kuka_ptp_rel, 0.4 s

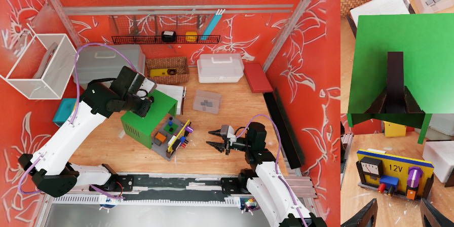R joints 2 39 13 -6 -66 -32, 174 -142 146, 30 93 -21, 95 -30 5, 45. L joints -39 76 91 -72 -5 -5, 251 125 290, 48 -28 -83, -53 -85 -2, 14. Camera -117 12 845, 51 3 -86, 2 -100 -2

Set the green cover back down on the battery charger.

R: PTP_REL {A1 0.04, A2 -0.08, A3 -0.52, A4 1.21, A5 -0.13, A6 0.86}
R: GRIP(46.0)
L: PTP_REL {A1 -9.62, A2 2.39, A3 -2.77, A4 4.39, A5 -4.03, A6 -4.57}
L: GRIP(0.0)
